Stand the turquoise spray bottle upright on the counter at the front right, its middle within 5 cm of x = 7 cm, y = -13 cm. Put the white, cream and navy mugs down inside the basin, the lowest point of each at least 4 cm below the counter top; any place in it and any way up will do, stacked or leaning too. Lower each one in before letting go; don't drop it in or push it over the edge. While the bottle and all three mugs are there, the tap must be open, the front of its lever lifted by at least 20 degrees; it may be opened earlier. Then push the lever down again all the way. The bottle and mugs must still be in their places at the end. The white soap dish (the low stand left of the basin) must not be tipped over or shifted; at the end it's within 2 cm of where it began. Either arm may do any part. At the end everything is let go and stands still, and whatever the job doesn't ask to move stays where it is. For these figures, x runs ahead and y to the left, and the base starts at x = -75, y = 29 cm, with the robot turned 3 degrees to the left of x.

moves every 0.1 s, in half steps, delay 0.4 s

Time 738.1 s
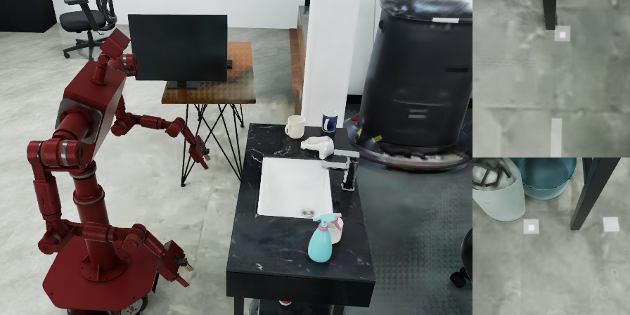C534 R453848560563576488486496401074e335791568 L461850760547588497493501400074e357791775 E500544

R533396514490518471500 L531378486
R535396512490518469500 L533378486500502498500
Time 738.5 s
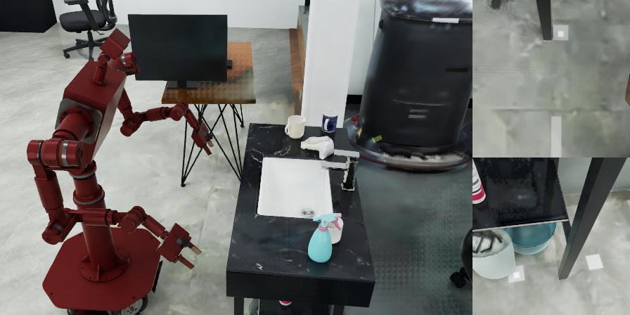C534 R461825562577558473472492404074e334790584 L466825758545589496490500400067e370790776 E500544

R533396512488520471500e532480558 L531378486500502498500
R533396512488518471500e536486538 L531378486500504498500
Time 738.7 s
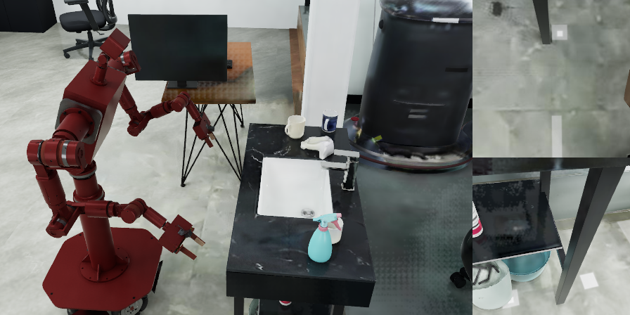C534 R465814564581548465465491407074e335788593 L469813758545589496489501401066e379788775 E500544

R533398508486516473500 L531378486
R531404510490516473500 L531378486498502498500
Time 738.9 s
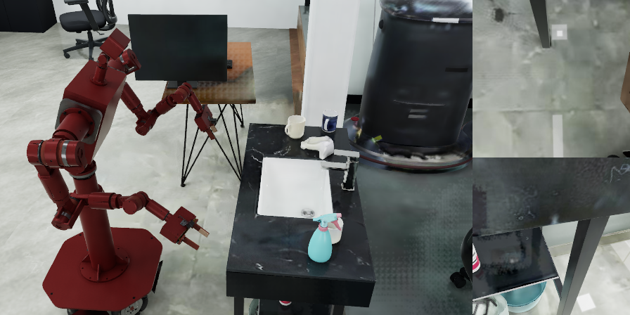C534 R469802565583536458458492410074e337785602 L472801757545589495488501401063e390785774 E500544

R525420509491514479500e543510487 L525396488498504500494
R520436505491512483500e543524457 L521412491500502498494
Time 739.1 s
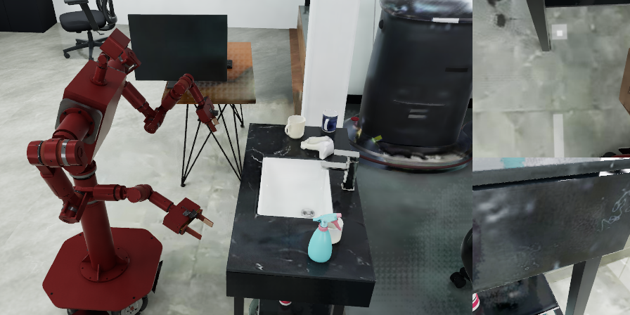C534 R472790566584524451451494413074e341783609 L474789756544590495487501401062e401780772 E500544

R512460499495510488500 L516440493
R506476500498506494500 L512462493
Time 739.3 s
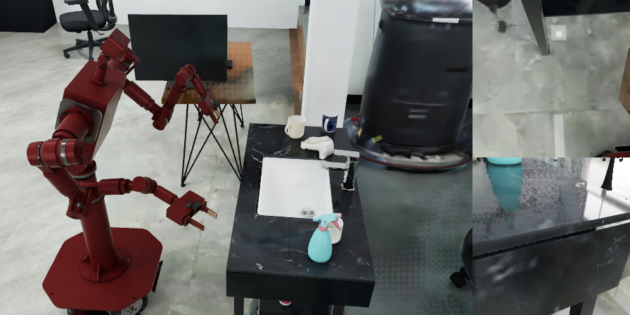C534 R476779567583513445445496416074e345781612 L477776755544589494486501401062e412773770 E500544

R502492500e512512475 L506482494
R498500498e507512476 L504490496
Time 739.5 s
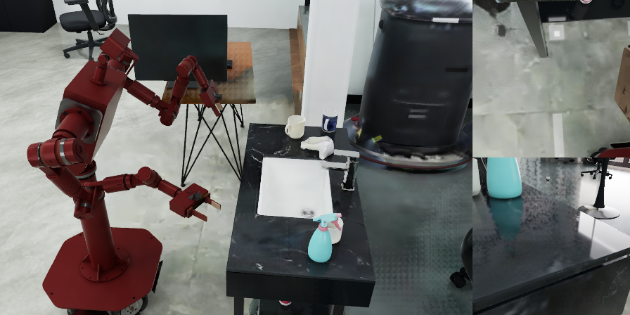C534 R479771569581505441441498419074e349782611 L479766754544590494484501401058e420766768 E500544

R498502494 L504494498
R498502496 L504496496
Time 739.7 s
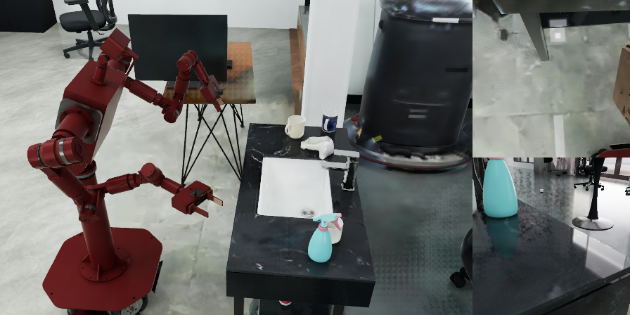C534 R480767569579500439439499421074e353784609 L480761754544589494484501401057e424762767 E500544

R498502498 L504496496
R496504498 L502496498
